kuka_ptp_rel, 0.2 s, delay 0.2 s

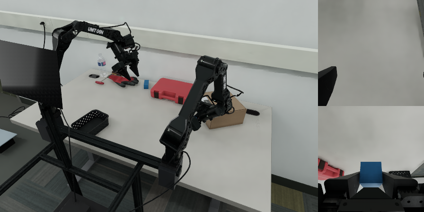R joints -17 130 61 -29 -46 -99, 334 -290 142, 12 72 -69, -98 18 1, 40. L joints -23 121 96 -59 39 61, 349 56 316, -16 -62 -77, -98 1 20, 79. Camera -496 -500 844, 73 35 -59, 43 -90 0

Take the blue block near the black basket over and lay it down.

R: PTP_REL {A1 -3.80, A2 4.14, A3 3.04, A4 -1.18, A5 0.48, A6 -3.57}
R: GRIP(24.1)
L: GRIP(79.8)
